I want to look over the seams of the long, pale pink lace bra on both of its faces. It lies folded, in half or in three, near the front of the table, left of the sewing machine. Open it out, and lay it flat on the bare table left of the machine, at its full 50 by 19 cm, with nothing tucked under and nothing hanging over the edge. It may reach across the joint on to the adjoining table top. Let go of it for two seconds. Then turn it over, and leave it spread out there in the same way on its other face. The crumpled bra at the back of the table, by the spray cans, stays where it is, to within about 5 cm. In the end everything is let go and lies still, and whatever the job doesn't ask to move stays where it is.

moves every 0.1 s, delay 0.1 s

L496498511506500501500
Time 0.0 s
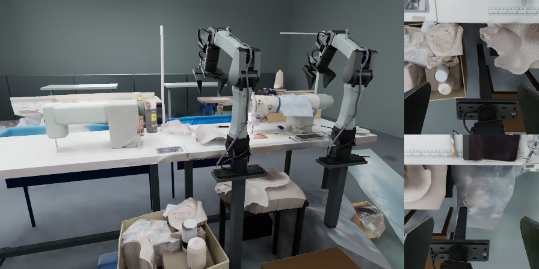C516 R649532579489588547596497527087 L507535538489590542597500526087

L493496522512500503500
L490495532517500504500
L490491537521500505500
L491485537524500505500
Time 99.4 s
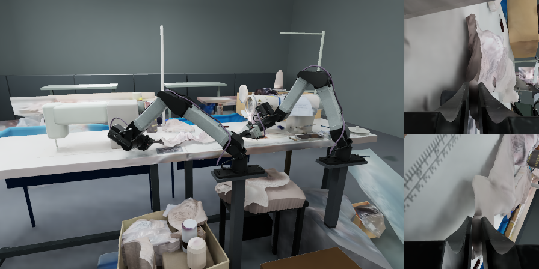C516 R547599572412547498453412504009 L435598553521515597531405508009

R507503492500507499522 L503501490500494500492
R506501494500506499522 L498489493501496504492
R503495498501504500518 L493483498501497507492
R501492500502504501500 L495483499501498506492
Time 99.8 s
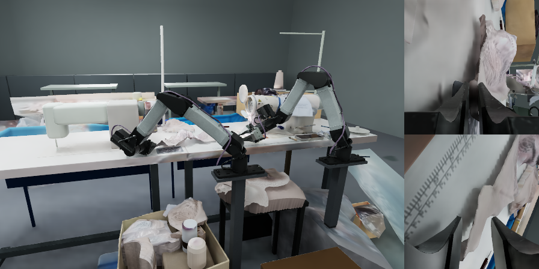C516 R549602570412548500452413506030 L437603551518514597526404509009

R501493500502503500500 L496483498500498505492
R502493499502503500500 L496484498500498505492
R501493499 L496485498500499505492
R500493499 L497489498500499504492
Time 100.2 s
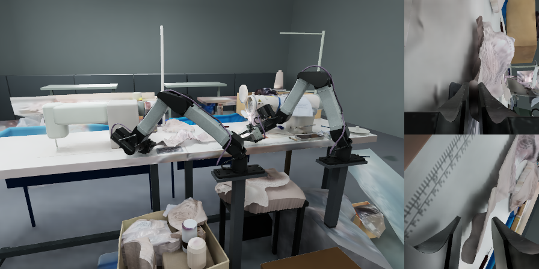C516 R549601570413548502452413507030 L436601551517515597528405509009

R514492500 L499495499500499502518
R530492499 L500501499500500500518
R542491500 L501503500500500500515
R531492503 L501502500
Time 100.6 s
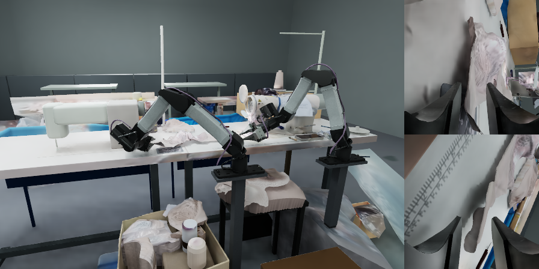C516 R554599568413548504452413507030 L436598551515515598531405509025

R529490500497502501500 L501502500
R531490493492505500500 L501502500
R526493492492504500500 L500502500
R523490495488509500506 L494500486500492500500
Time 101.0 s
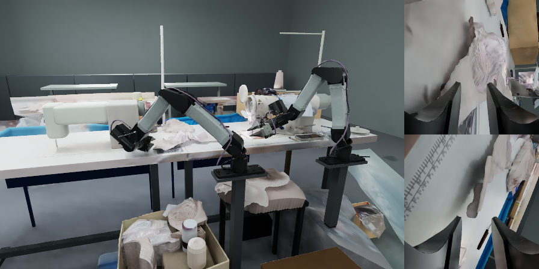C516 R564593569412546509455411509030 L436598551515515598531405509026

R521493495484513499506 L488498473500485499500
R519501494485511497500 L487495475500486500500
R521498496484514496500 L478482474500483504500
R523499496482517496500 L478475475500482507500
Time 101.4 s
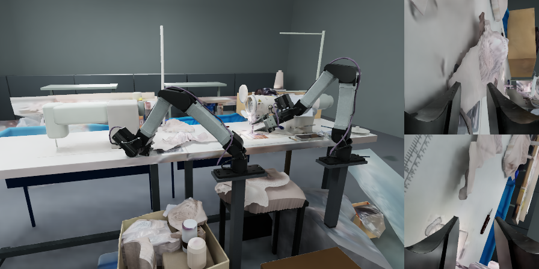C516 R568585568411543515460410520035 L435601542504516599525404514026

R525499493481519495506 L487464477498488512516
R524498492481518496506 L491455481497495517516
R522504493482516495500 L495455486495500518510
R522507494482516494500 L503458489494503517514
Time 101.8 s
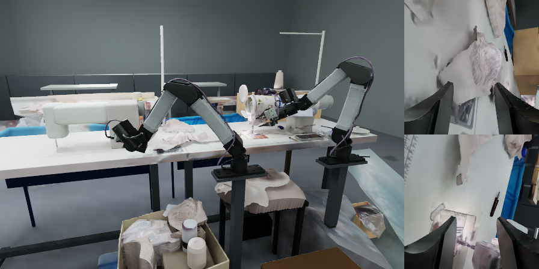C516 R573578567413543524467413537040 L431590535491517598533408519041

R521506494482516494500 L506462489493504516514
R520502494483515495500 L506464488492504515509
R519497496484515496507 L513463491492504515508
R518492497485516497507 L520462495491504515508
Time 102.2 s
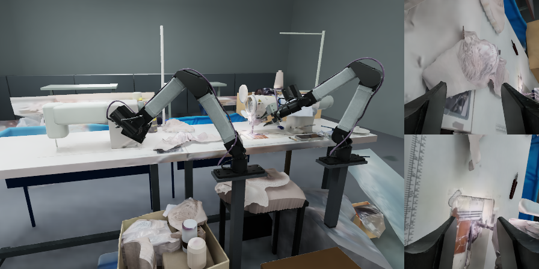C516 R579577565418548530473420553042 L433578532491521597549416523056

R516489497486515497500 L525463499491504514505
R516488497486515498500 L529465504491505514500
R517489497486515497500 L532469507491505512500
R517490497486515497500 L536472512491505511500
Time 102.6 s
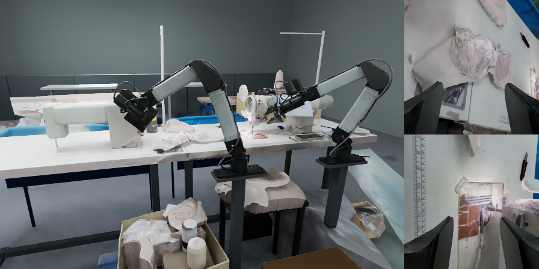C516 R583572564422551536482426565047 L439565530489527596563427527062

R513494497489512497500 L529483511493504507500
R515494498490512497506 L530485509492504507507
R517494499489513497506 L531487509492503506507
R519488500489514498500 L537483510491504507505
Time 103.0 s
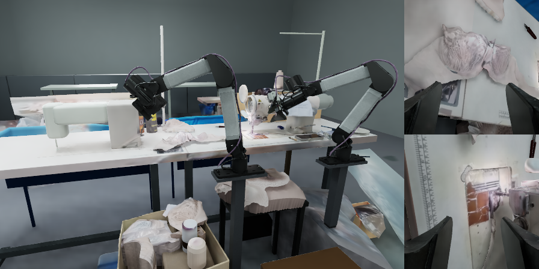C516 R587569563427555540490433574050 L447555533489531594572437529067

R514489501492511499500 L530486509493504506500
R517490503492512499500 L529483508493504507500
R521493505491513498500 L529484508491503507500
R524490507490515499500 L534480510490504508500
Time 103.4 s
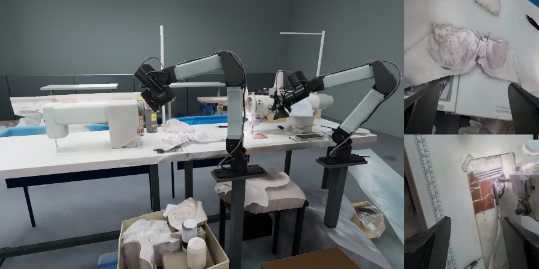C516 R590566563430557544499438579052 L456548535489536593578445531069

R520490507492513499500 L527482508493503507500
R521490507492513500507 L526477507493503509508
R523491506491514499507 L525475507492502510508
R526489508491516500505 L530470510491503512505
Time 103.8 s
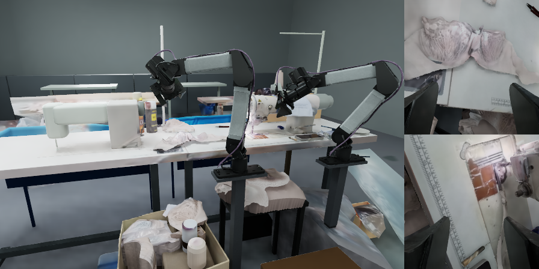C516 R595563564435559548510444582056 L465543538489541590583453532074

R521490506493512500500 L524473507493503511500
R521490505492512500500 L524472505493503511500
R523490505491513499500 L524474505492502511500
R526487506490515500500 L530472509491503512500
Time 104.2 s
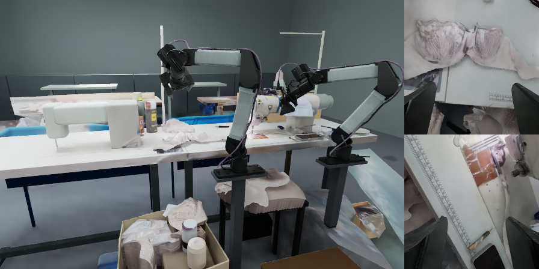C516 R600560566439561552521449584059 L474535541487545588588464531076

R521491505492512499500 L524476506493502510500
R522493504491512499507 L523474504493501511507
R523493503491513499507 L523475503492501511507
R526489505490515500500 L529471507491502512505
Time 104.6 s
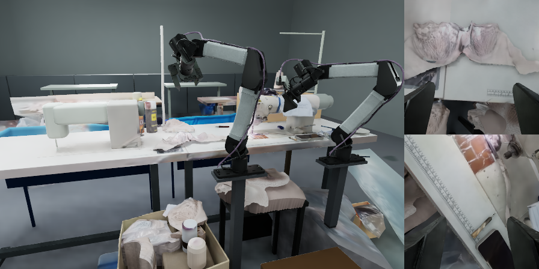C516 R606556568445563555532455584063 L482527544486549586592475530081

R520492503492512499500 L522476503493501510500
R521493503491512499500 L521476501493500511500
R523495503490513499500 L523476501492500511500
R527492505489515499500 L529471505491501513500
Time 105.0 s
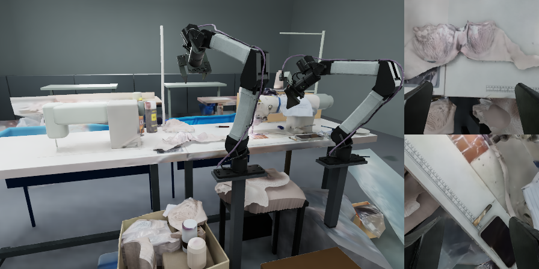C516 R611552569450564558543461581065 L491519546484552584595486527083

R520496504490512498500 L519478503493500510500
R523496503488514499506 L504493500493497506500
R529496504485517499506 L493508499493496501500
R536490507484522500508 L492508501494497500500
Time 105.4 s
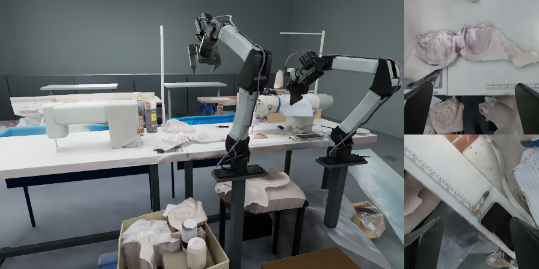C516 R617548571456567560555467577069 L499511547481553583597496524083

R536488506483523501500 L494504502496498501500
R536491502481522501506 L495501503
R537493501480522502500 L496499503
R536494499479522502505 L499498503
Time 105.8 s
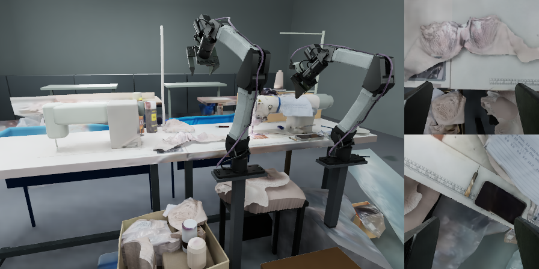C516 R628541576469571563573476563076 L497513547479557580596497528083

R535494498479521503500 L501498502
R522500494482514502500
R519502493483513502500
R518502492483512503500
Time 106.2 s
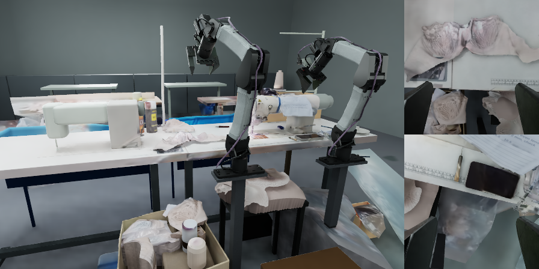C516 R638536579480577561586484548080 L497513547478557579596498528083

R519499496484512503500
R515502495487509502500
R510504493487506502507
R509504493487506503507
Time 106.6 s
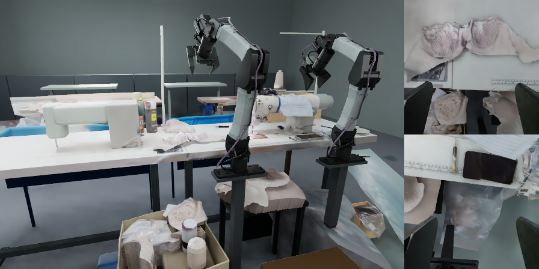C516 R644533579486581557592489538081 L497513547478557579596498527083

R510502496488506503505
R509504496489506503500
R507505495489505503500
R507504495489505503500
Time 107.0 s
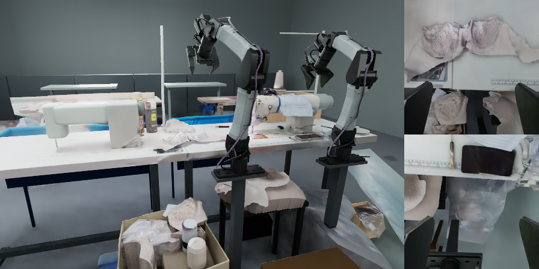C516 R647532579488583555594492532086 L497513547478557579596498527083

R508503497489505502500
R506505496489504502500
R503507495490502502500
R502508494491501502500
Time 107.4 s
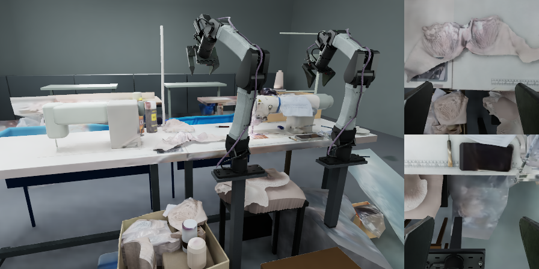C516 R649530580490584553596494528086 L497513547478557579596498527083

R501508494492500502500
R501507495492500502500
R500507496493500502500
R500506497494500501500
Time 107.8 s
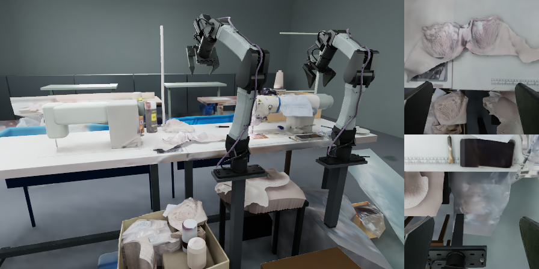C516 R649531580490585551596495527086 L497513547478557579596498527083

R499505497496499501500
R500502497
hold
hold
